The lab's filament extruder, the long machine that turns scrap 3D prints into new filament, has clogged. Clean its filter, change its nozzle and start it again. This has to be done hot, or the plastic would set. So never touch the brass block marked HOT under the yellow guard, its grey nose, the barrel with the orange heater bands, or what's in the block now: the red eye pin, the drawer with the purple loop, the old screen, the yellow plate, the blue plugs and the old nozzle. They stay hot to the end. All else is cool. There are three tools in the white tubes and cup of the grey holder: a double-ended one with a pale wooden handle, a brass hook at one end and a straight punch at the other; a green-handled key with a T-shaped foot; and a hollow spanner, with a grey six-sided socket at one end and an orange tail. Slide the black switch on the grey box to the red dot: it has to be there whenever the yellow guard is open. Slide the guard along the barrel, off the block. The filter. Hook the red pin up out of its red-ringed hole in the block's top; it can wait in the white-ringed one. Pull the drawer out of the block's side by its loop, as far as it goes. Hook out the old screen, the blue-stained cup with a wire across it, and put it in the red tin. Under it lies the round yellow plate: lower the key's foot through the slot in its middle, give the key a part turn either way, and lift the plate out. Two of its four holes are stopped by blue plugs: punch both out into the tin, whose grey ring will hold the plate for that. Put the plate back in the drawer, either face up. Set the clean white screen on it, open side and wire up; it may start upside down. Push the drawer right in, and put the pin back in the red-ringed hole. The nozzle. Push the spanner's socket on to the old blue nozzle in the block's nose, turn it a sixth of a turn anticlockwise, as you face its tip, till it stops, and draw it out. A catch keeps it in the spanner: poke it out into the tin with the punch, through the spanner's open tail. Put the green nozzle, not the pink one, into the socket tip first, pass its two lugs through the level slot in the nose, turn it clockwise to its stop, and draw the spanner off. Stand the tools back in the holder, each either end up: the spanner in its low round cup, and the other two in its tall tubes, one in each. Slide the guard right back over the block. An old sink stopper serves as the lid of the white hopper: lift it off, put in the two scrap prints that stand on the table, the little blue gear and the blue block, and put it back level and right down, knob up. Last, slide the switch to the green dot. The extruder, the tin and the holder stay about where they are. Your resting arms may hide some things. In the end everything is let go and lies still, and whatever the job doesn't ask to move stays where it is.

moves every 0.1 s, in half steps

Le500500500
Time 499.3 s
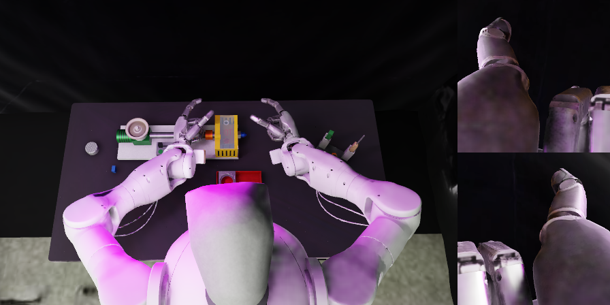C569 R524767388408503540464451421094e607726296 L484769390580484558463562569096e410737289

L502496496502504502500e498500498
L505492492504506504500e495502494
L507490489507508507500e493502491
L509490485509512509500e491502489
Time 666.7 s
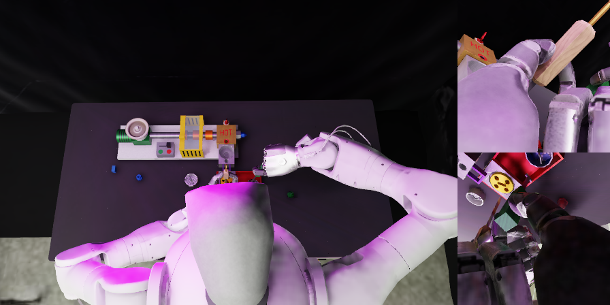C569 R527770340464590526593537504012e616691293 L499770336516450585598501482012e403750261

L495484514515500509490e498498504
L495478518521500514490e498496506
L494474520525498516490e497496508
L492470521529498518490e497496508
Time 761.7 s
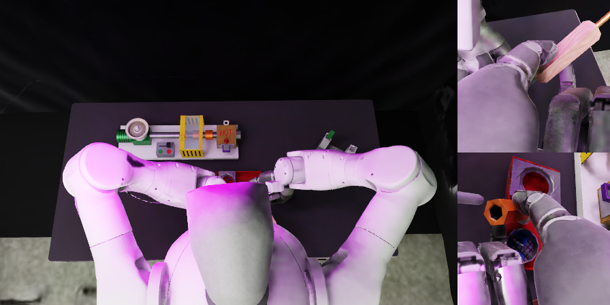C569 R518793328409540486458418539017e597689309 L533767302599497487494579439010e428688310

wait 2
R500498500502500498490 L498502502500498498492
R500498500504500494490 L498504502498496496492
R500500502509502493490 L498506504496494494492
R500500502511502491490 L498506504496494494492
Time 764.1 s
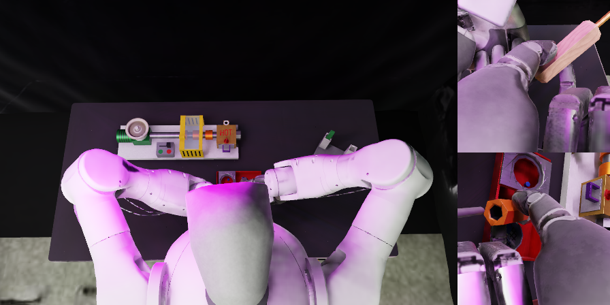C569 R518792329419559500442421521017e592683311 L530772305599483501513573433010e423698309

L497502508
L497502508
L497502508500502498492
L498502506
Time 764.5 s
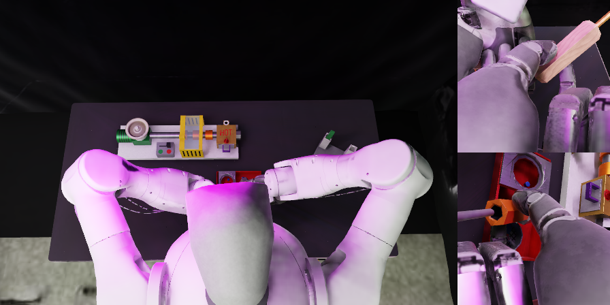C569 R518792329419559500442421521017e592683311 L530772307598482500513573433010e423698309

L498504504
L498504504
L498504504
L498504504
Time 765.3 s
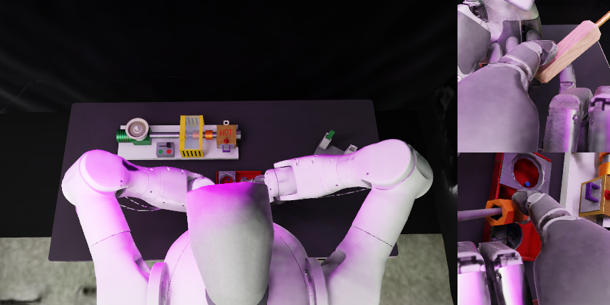C569 R518792329419559500442421521017e592683311 L529773309598482500513573433010e423699309

L498504504
L500504504e510494505
Le510494505
hold
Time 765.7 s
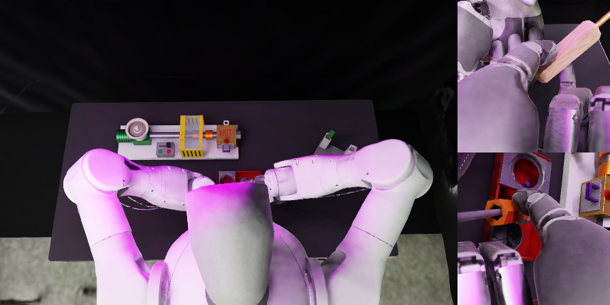C569 R518792329419559500442421521017e592683311 L529774309598482500513573433010e424699310

hold
hold
L496506506
L493510511
L493514515
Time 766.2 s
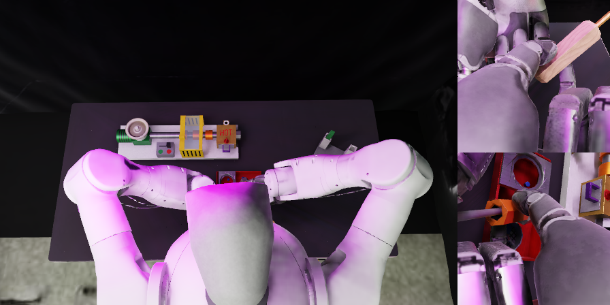C569 R518792329419559500442421521017e592683311 L528776311598482500513573433010e424699310

L492516519
L491516517
L491516517
L490516519
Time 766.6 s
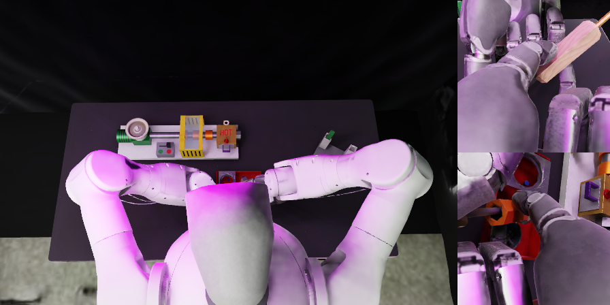C569 R518792330419559500442421521017e592683311 L526779315598482500513573433010e425701310

L492516519
L495510512e514498505
L495508508e514496505
L497506508
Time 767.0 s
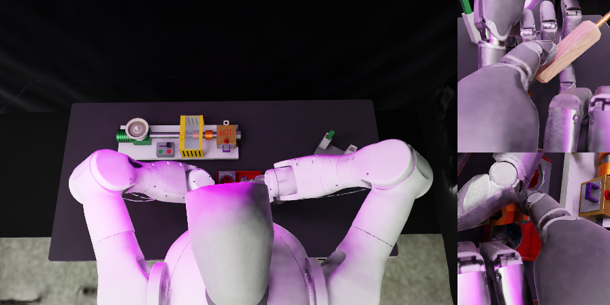C569 R517792329419559500442421521017e592683311 L525781318598482500513573433010e427702311

L497506508
L497506508
L498506506
L498504506
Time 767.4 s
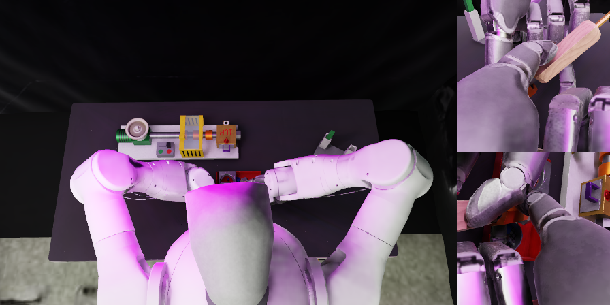C569 R517792329419559500442421521017e592683311 L524782319598482500513573433010e427703311

L498504504
Le512494505
Le510492505
L504494494
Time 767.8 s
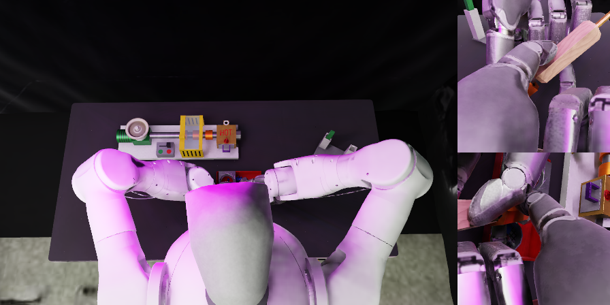C569 R517792329419559500442421521017e592683311 L524783319598482500513573433010e428702311

L507488489
L507484483
L508484481
L509484483
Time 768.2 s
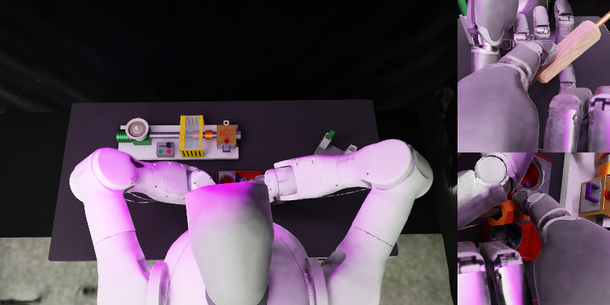C569 R518792329419559500442421521017e592683311 L526779315598482500513573433010e428700311

L509482483
L510482481
L512480479
L510484481e510482503
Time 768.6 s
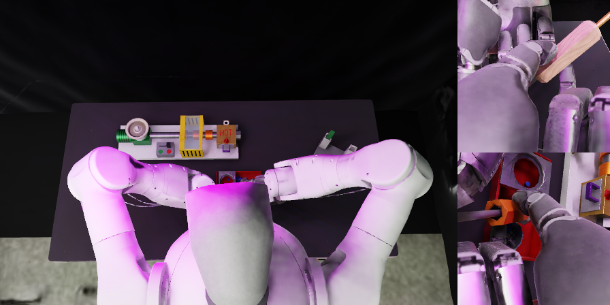C569 R518792329419559500442421521017e592683311 L528776311598482500513573433010e427697311

L510484481e510482503
L510484481
L510482481
L509480483
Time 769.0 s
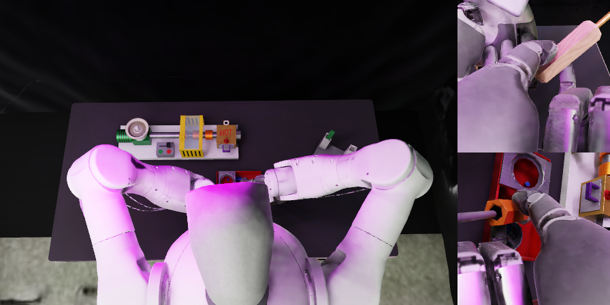C569 R518792329419559500442421521017e592683311 L530772307598482500513573433010e428694311

L507480483
L505488490
L504484494
L504476494
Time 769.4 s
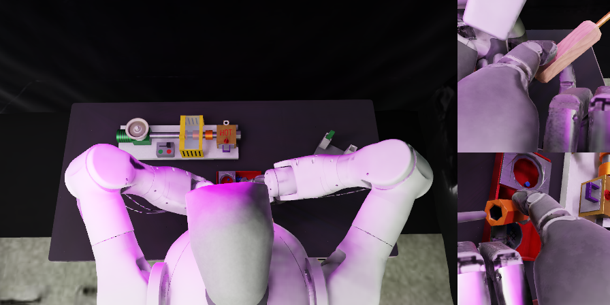C569 R518792329419559500442421521017e592683311 L531768304598482500513573433010e428692311

L502482496
L500494500
hold
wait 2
L487500511498494496492e486506495
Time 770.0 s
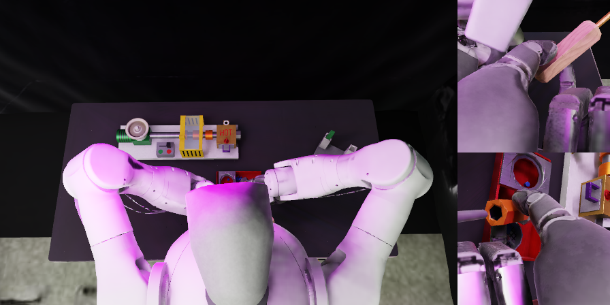C569 R518792329419559500442421521017e592683311 L530767305598481500514573433010e426691309

L449504534493478485492e449522482
L404508550488462475492e413538463
L378514550488454473492e400542446
L381514535490458475492e410538441
